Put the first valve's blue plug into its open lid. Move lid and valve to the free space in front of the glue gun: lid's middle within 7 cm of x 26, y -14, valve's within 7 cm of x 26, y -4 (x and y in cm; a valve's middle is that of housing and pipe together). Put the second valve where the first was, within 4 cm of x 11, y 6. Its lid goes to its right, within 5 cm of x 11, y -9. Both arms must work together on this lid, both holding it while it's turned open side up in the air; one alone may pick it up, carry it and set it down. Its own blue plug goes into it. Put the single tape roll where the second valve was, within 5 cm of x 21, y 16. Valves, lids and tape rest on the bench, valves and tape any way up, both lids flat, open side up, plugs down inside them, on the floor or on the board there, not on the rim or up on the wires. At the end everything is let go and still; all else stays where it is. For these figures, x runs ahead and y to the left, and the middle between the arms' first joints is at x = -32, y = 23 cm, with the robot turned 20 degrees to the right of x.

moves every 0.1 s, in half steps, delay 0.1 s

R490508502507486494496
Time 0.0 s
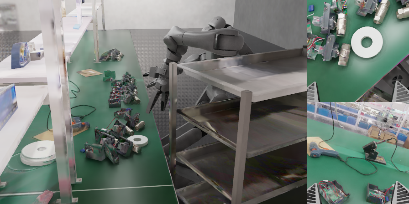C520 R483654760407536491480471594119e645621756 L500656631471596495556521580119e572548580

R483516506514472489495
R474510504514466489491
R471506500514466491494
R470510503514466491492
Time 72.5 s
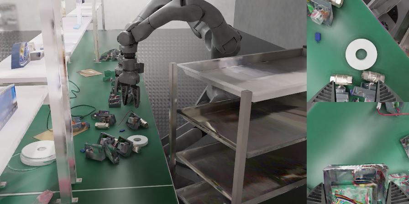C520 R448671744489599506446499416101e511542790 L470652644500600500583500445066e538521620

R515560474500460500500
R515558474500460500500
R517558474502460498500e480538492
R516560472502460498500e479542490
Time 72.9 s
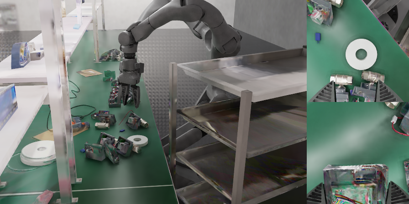C520 R450682740487599504472500404101e507547787 L470652644500600500583500445066e538521620

R515560468500460498500
R511566477500472498500
R508572482498484498500
R505556487498492500500
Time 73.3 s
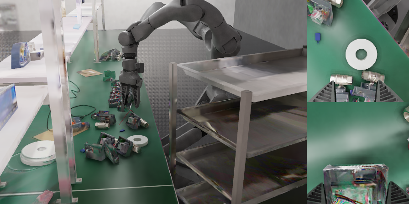C520 R452695736488599501492500400101e504554785 L470652644500600500583500445066e538521620

R503542493
R497538497
R497530497
R498520498
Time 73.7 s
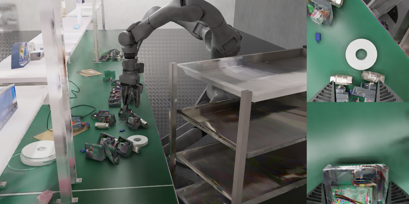C520 R453702735488599501493500400101e502559784 L470652644500600500583500445066e538521620

R496510499500498500514
R496504499500498500513
R499502496500498500509
R499502496
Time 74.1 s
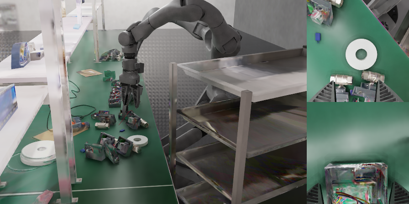C520 R452703735488599501493500400112e501561783 L470652644500600500583500445066e538521620

hold
hold
R503468497
R507436496
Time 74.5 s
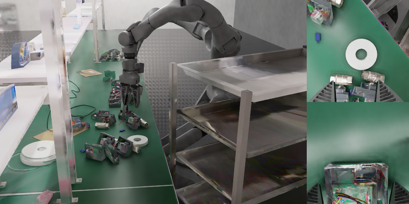C520 R453702735488599501494500400113e502559784 L470652644500600500583500445066e538521620

R502420498500492502496
R497420497498484502500
R492422500498474500489e518464518
R487426499500466500491e518470515
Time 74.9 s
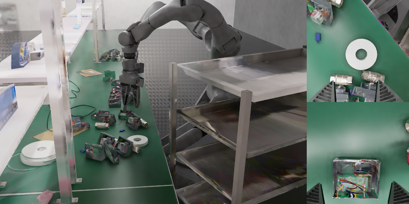C520 R454688735488599499505500400104e505551786 L470652644500600500583500445066e538521620

R489454498500480500500
R494480499
R496494499
R497494497
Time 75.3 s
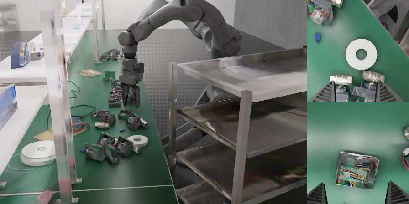C520 R453682735488599499514500401100e506549787 L470652644500600500583500445066e538521620

R497494497
R497496497
hold
hold
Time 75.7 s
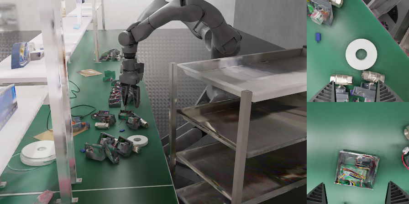C520 R452682735488599498514500401100e506549786 L470652644500600500583500445066e538521620

R499498469498488502494
R501498440498474502494
R506502445500474500493
R507506447500474500488
R506506437500470500488
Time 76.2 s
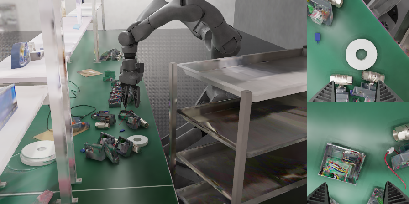C520 R452680723486599495531499405084e504549781 L470652644500600500583500445066e538521620

R509508447500476500495
R509508447500476500490
R506506437500470500494
R507508447502474500500
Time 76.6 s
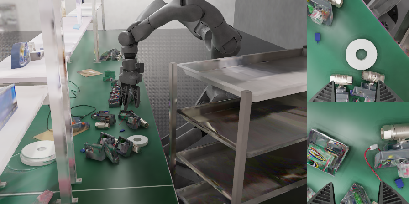C520 R452680710487599491549499413070e502551774 L470652644500600500583500445066e538521620

R509508447502474500488
R508506435500470500488
R509508447500476500494
R509510447500476500491
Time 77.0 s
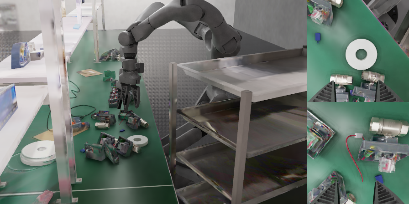C520 R452680699488599488564499423058e500554765 L470652644500600500583500445066e538521620

R506508437500470502494
R509508447500476500500
R509522449500476500490
R504532446500472500489
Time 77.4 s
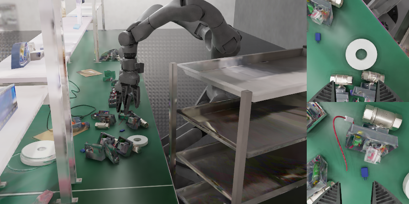C520 R452681687488598485577500436046e499557757 L470652644500600500583500445066e538521620

R509528459502480500495
R508536480502492500500
R504542489
R502542491
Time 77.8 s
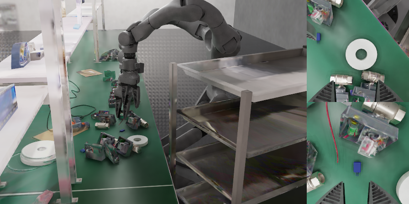C520 R452686681490598485582500443039e498563752 L470652644500600500583500445066e538521620

R501536496
R500532498
R500526500
R500522500
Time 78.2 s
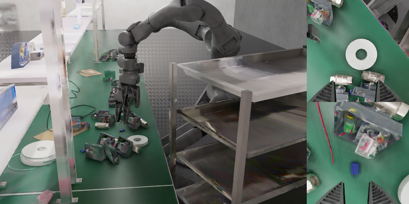C520 R453691680490598485583500443039e498567750 L470652644500600500583500445066e538521620

R498520500
R498520500
R500520502
R500520502
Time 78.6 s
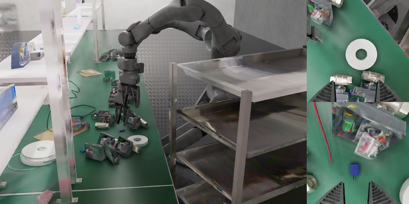C520 R452694679490598484582500443039e498569749 L470652644500600500583500445066e538521620

R498516502
R500510502
R500508502
R499508504
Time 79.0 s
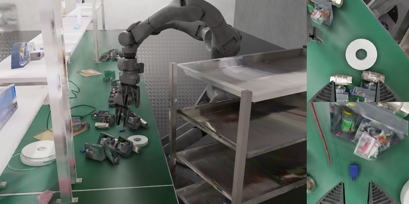C520 R452695679490598485583500444039e498570749 L470652644500600500583500445066e538521620

R499508504
R499508504
R500504500
hold
hold
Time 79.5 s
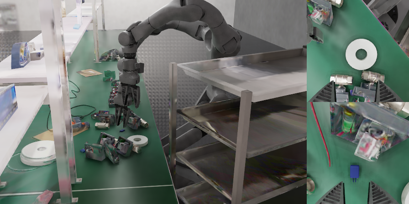C520 R452696679490598485583500444039e498570749 L470652644500600500583500445066e538521620

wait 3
R501504504
R501508506500502500500
R501510506
R503508503500504498500
R505508503
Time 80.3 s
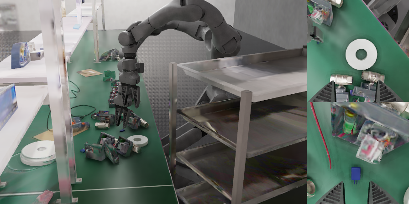C520 R452697680490598485582500443039e498571749 L470652644500600500583500445066e538521620

R503510505502504498500
R502512508
R506508507502504500500
R505508505
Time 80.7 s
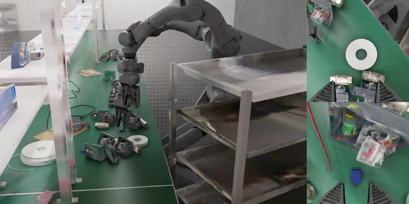C520 R452699681490598486581500441039e497572749 L470652644500600500583500445066e538521620

R505508503500504498500
R503510503
R501508504
R502508502
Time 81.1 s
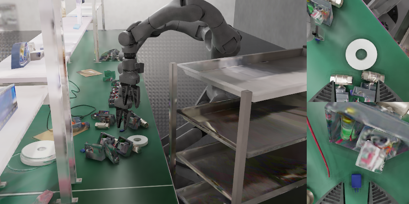C520 R453701681490599486580500441039e497573749 L470652644500600500583500445066e538521620

R500510502
R500512502
R500508502
R500504500
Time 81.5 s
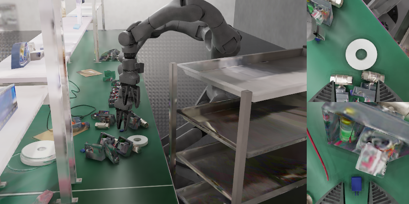C520 R453703682490599486580499440039e497574749 L470652644500600500583500445066e538521620

R500504500
R500504500
R500504500
R498504500
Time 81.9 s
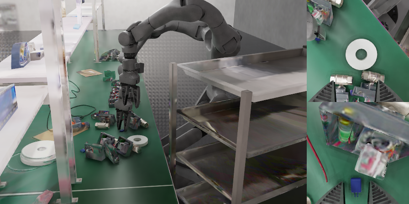C520 R453703682490599486580499440039e497575749 L470652644500600500583500445066e538521620

R498504500
R500504500
R500504500
R500504500
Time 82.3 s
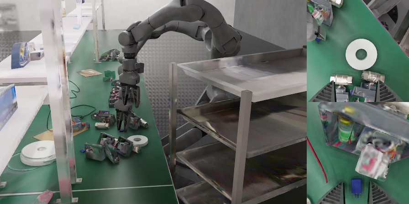C520 R453704682490599486580499440039e497575749 L470652644500600500583500445066e538521620

R500500500
hold
R500498500
R500496500
R502494502
R502496502
R500496500500500500470
R498496500500500500470
R498496500500500500488
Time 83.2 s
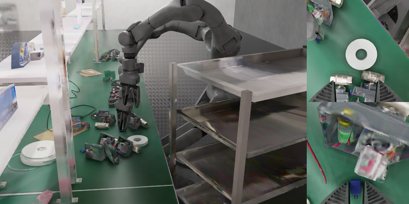C520 R453704682490599486580499440018e497575749 L470652644500600500583500445066e538521620

R498496500500502500492
R498496500500500500492
R500498500500500500492
R500460500
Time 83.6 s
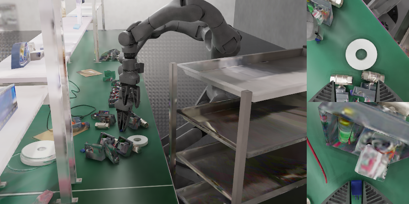C520 R453704682490599486580499440018e497573749 L470652644500600500583500445066e538521620

R500424500
R499392496
R498382498
R495424497
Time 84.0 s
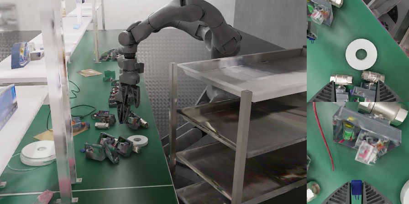C520 R453686682490599487580500440018e498565751 L470652644500600500583500445066e538521620

R499472496
R505496495
R507498494
R505498495
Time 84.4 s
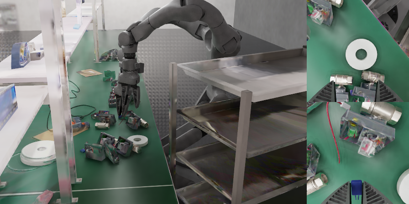C520 R453682682490599487580500440018e499560752 L470652644500600500583500445066e538521620

R505498495
R503500497
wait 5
R505500515497514503490
R511500532493528506490
R506496554494534508490
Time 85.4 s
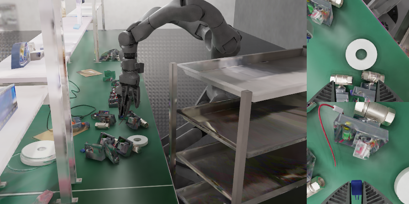C520 R456682684488598485574499433018e499558757 L470652644500600500583500445066e538521620

R505496569494536510490
R508496572494536510490
R510496574496534509490
R503496551497522507490
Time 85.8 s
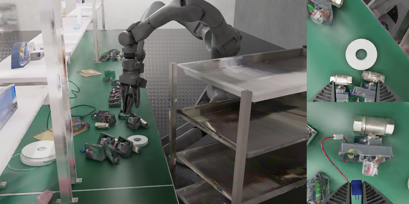C520 R459682698479597486556500417018e501552772 L470652644500600500583500445066e538521620

R505496548497520505490
R510498565497528507490
R508498556497522507490
R507496552497524507490
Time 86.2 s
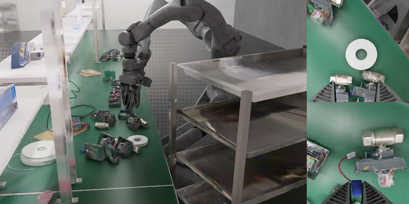C520 R462682707474596487543499410018e505549783 L470652644500600500583500445066e538521620

R509498568498530509490
R507498550497522507490
R509496547497524507490
R509500557500528508490
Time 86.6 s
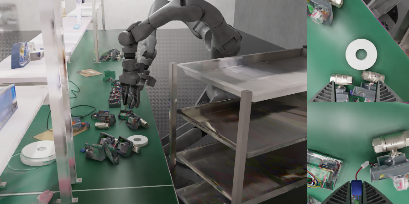C520 R464682718467594490527499404018e508548791 L470652644500600500583500445066e538521620

R507500541499520506490
R506498536499522506490
R505500540499528506490
R505502534499522504490
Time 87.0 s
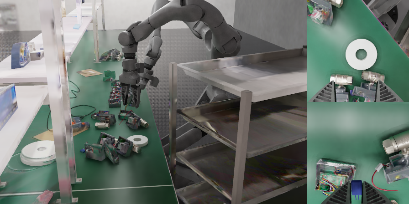C520 R466681725462592496510499401018e510549795 L470652644500600500583500445066e538521620

R509490541501524506490
R514478552502532508490
R507482533501522506490
R499494515500508502490
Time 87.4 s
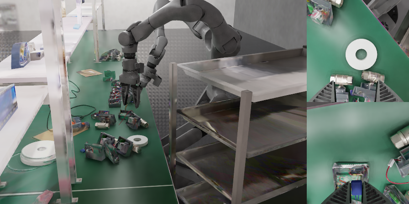C520 R468679732458591502494500400018e512549798 L470652644500600500583500445066e538521620

R497500507
R497500505
R499500504
R499500504
R499500504
R499502504
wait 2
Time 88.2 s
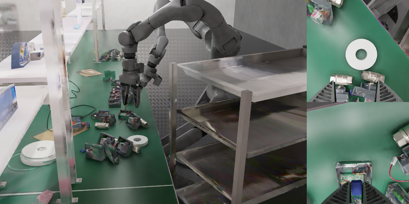C520 R468678733458591503493500400018e512550798 L470652644500600500583500445066e538521620

hold
R495520503
R489538505500496500490
R486546503
R486546503
R484544502
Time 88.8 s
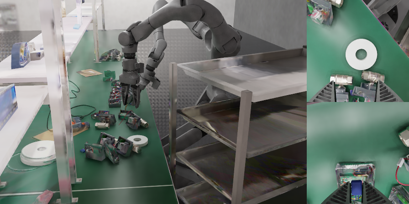C520 R464686734458591502494500400018e510553797 L470652644500600500583500445066e538521620

R482540500
R482538500
R484540500
R485540499
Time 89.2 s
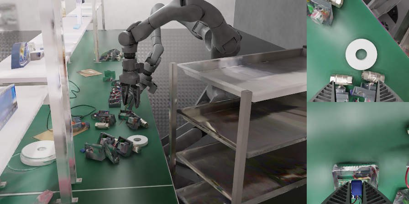C520 R459693734457590502493499400018e507558795 L470652644500600500583500445066e538521620

R487540499
R495534497
R501530496
R505522495
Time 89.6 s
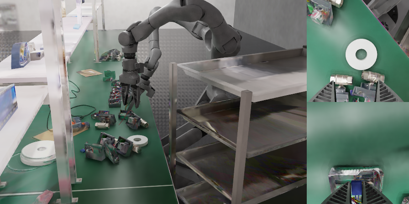C520 R458699735458591502494500400018e505562794 L470652644500600500583500445066e538521620

R505514497
R505508497
R507508496
R507506496500498500514
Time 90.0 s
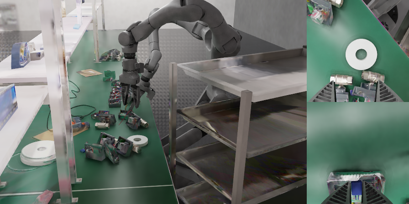C520 R458701735458591502494500400018e505563793 L470652644500600500583500445066e538521620

R505504497500498500511
R503502497500498500508
R503502497
R502502498
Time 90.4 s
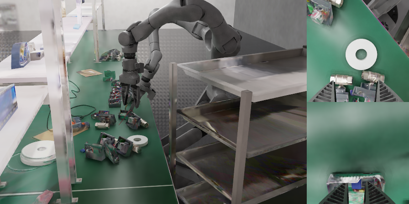C520 R458701734458591502494500400027e505563793 L470652644500600500583500445066e538521620

hold
R498490498
R496478499
R506456499
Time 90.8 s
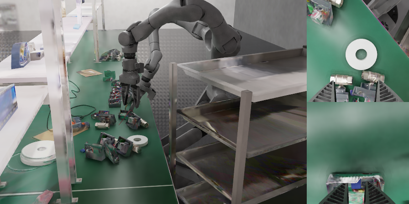C520 R458699734458591502495500400027e506562794 L470652644500600500583500445066e538521620

R520440500
R528432498
R530428497
R528428498500500502515
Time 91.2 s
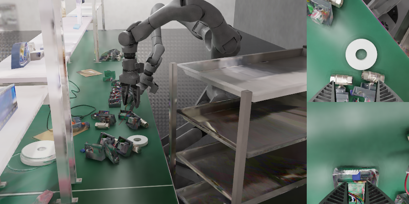C520 R464688734458591502495500400027e509555796 L470652644500600500583500445066e538521620

R526430496498500502515
R521434495498500500534e528468524
R520436496498502500528
R521438495498500500540
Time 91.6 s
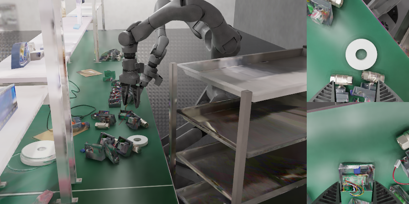C520 R470676734458591502495500400064e514547800 L470652644500600500583500445066e538521620

R521438495500500502529
R521438495500500502540
R521438495498500500530
R511460495498500500516
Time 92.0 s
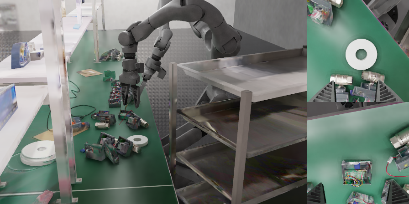C520 R475665734458591502495500400116e519543803 L470652644500600500583500445066e538521620

R499482496
R500494498
R500494498
R500496498
R502496498
hold
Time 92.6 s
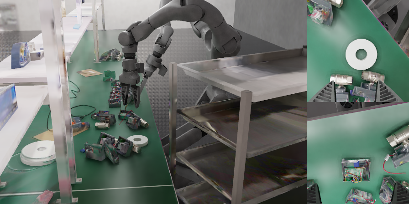C520 R475663733458591502495500400119e521541805 L470652644500600500583500445066e538521620

hold
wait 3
L496524501e485510507
L488586509502498498500e452534525
L483654514e418568547
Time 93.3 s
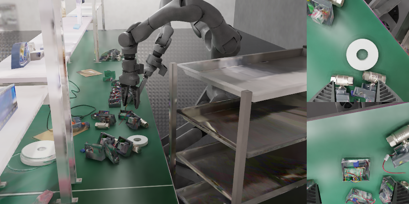C520 R475663733458591502495500400119e521541804 L467658644499600500584501445066e533525623

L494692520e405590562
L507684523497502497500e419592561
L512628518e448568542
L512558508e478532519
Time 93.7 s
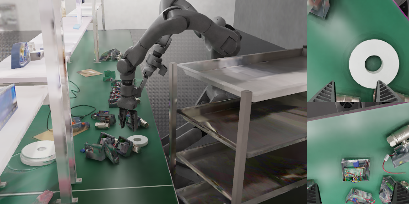C520 R475663733458591502495500400119e521541804 L466691648500600500583500445066e521538632

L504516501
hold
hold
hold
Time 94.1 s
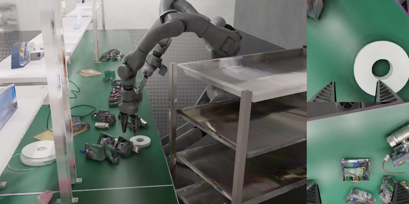C520 R475663733458591502495500400119e521541804 L467693649501600499583499445066e518541633

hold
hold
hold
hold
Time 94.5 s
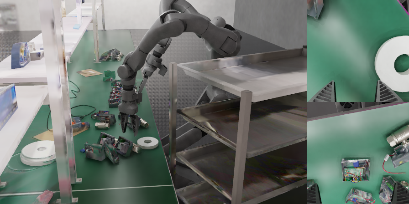C520 R475663733458591502495500400119e521541804 L467693649501600499584499445066e519541632

hold
L518502488e509492484
L557502471e524480452
L586498464e539470428
L571494480e537476436
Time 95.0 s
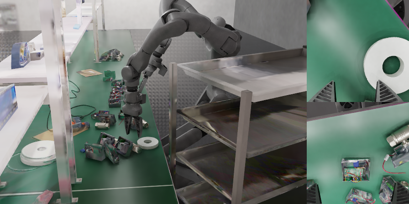C520 R475663733458591502495500400119e521541804 L477694644501600499584499445066e521539628

L532494495e522488469
L504494501
L496496501
L496498501
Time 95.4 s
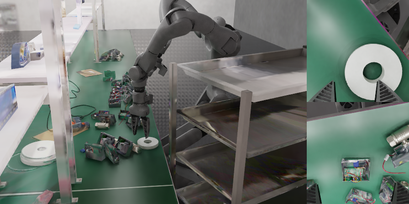C520 R475663733458591502495500400119e521541804 L481693643501600499584499446066e524537622

hold
hold
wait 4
L503510505500502502495
L507520511500502502495
